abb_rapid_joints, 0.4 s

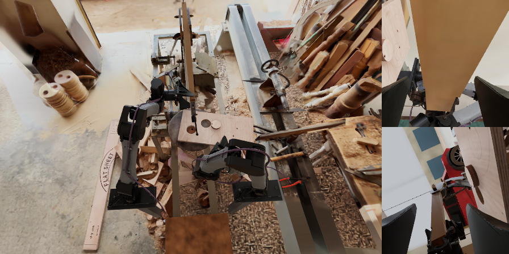R joints 75 109 48 -77 67 -112, 219 -144 167, 82 -52 -26, -4 40 -92, 65. L joints -16 136 90 43 75 -90, 437 -8 231, -2 -100 -1, 4 -1 100, 86. Camera -182 10 1052, 49 -1 -87, -5 -100 -2
T_ROB_R: MoveAbsJ [74.7,108.7,48.4,-76.7,67.5,-112.3], vmax, fine, tool0;
T_ROB_R: g_MoveTo 65.1;
T_ROB_L: MoveAbsJ [-16.1,135.5,89.6,43.1,75.0,-89.8], vmax, fine, tool0;
T_ROB_L: g_MoveTo 86.5;

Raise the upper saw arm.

T_ROB_R: MoveAbsJ [82.2,110.8,47.0,-75.6,71.6,-116.8], vmax, fine, tool0;
T_ROB_R: g_MoveTo 59.6;
T_ROB_L: MoveAbsJ [-16.6,136.0,91.1,43.4,73.9,-90.1], vmax, fine, tool0;
T_ROB_L: g_MoveTo 87.0;
